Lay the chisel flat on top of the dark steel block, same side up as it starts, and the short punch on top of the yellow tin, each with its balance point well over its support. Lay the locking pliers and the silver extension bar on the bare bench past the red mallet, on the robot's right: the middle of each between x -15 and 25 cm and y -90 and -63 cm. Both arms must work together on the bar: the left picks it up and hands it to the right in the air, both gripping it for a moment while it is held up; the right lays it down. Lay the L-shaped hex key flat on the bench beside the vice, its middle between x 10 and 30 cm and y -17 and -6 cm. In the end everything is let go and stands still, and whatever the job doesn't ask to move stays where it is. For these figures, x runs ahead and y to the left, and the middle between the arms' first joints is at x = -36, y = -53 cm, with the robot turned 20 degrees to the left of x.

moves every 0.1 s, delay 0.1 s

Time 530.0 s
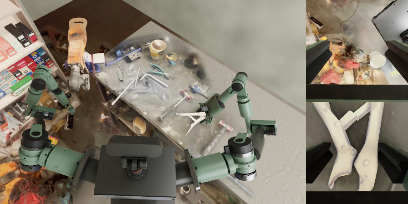C561 R579768374467594493481500598065e647745349 L379758380501600492575493434076e338735367

R500500499500500500510
R500500500500500500505
hold
hold
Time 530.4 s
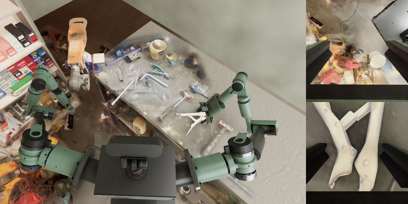C561 R580768374467594493480500598073e648745349 L379758380501600492575493434076e338735367

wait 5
R500489500 L510495498500499497500
R500478500 L519489497500499495500
R508468503 L532479495500498493489e492473511
R516462505 L542471493500496491489e490465514
R518471505e516473508 L542462493501494492484
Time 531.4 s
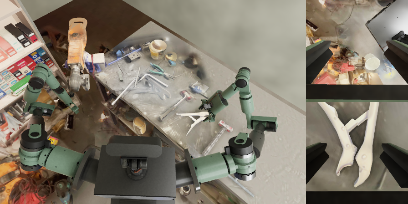C561 R582758374467594493479500598073e647740354 L390752378510599491577487437071e339728371

R516482504e520478500 L542456493503493494492
R511490503 L535456494505493498491
R506494502 L529457495505493501493
R502498501 L520467497504494501493
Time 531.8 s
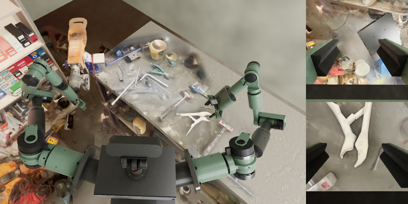C561 R588750376467594494480499598073e653732355 L405735374517599497583484446056e343712381

Re509493497 L513478498503496500500
Re510492497 L508488499
L504493500
L502497500
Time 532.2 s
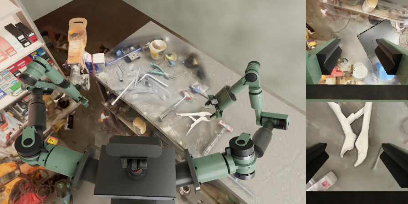C561 R588750376467594494480500598073e655730355 L410726374517599502585487450052e348700386

hold
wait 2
L502500501500498501500e501498501
L508502505500495501500e505496503
L517504511500492501500e509494505
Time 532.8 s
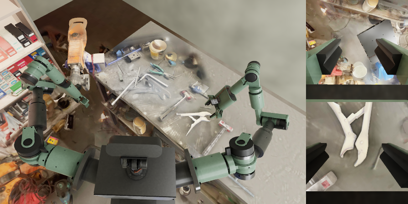C561 R588750376467594494480500598073e655730355 L411727374516599501587487452052e349698387

L525507517499489502500e514492507
L531511524500486503500e519489508
L535515530502483504500e523487509
L536518535504482505500e526485510
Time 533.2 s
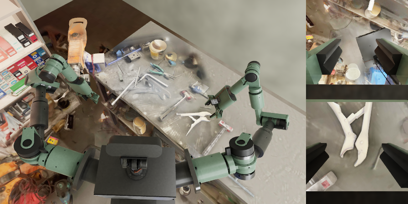C561 R588750376467594494480499598073e655730355 L423730382512599504595490469052e356695389

L536522541507481505500e529484509
L535525547510480505500e530484509
L532526551513481506500e532483508
L528524554515483506500e533483507
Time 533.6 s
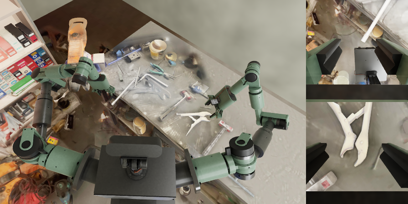C561 R588750376467594494480499598073e655730355 L438740399502598518600499498052e368688393

L523522556517485505500e532484505
L518518557519487505500e530485503
L515514555519490504500e529486502
L513509550518493504500e526488501
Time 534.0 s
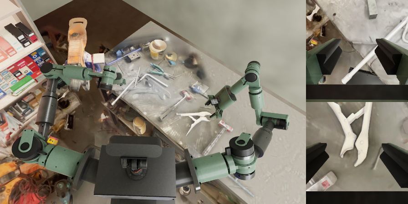C561 R588750376467594494480499598073e655730355 L448749423489591541598503520052e381682394

L509504544516495503500e523489500
L507501536514497502500e518491500
L505499527511499502500e514494500
L503499516506500502500e509497500
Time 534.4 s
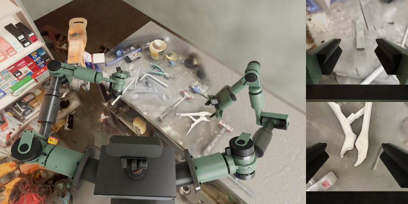C561 R588750376467594494480499598073e655730355 L452751441483578560596500527052e390678394

L501500506e504499500
hold
hold
hold
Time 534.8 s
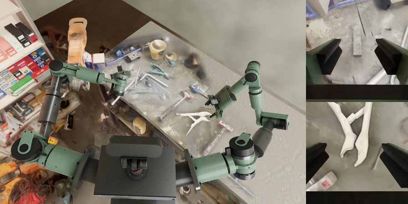C561 R588750376467594494480499598073e655730355 L452751442482577562596501527052e391677394

hold
L497507508500499500491
L494514517500498500491
L494520517500499499488
L494525513500499499495
L496522507
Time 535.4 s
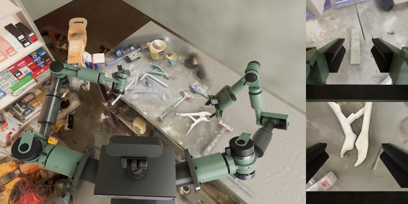C561 R588750376467594494480499598073e655730355 L451757449482576562596499529039e390681395

L499518501
L500513500
L500510500
L500506500
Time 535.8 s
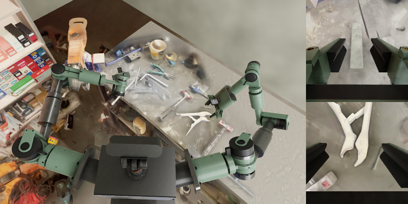C561 R588750376467594494480499598073e655730355 L450763450482576562596499529038e390685395

L500505500
L500502500
hold
hold
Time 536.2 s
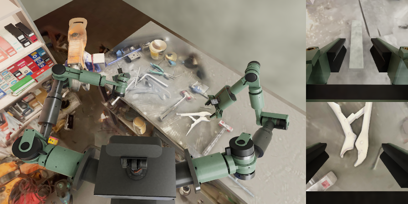C561 R588750376467594494480499598073e655730355 L450764450482576562596499529038e390686395

hold
L500500500500500500470
L500500500500500500470
L500501500500500501479
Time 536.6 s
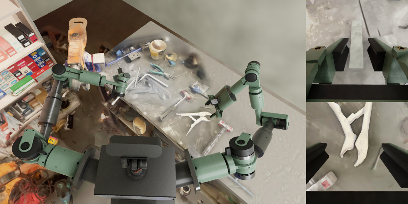C561 R588750376467594494480499598073e655730355 L450764450482576562596499529018e390686395

L500500500500500500491
L500500500500500500490
L500501500500500500491
hold
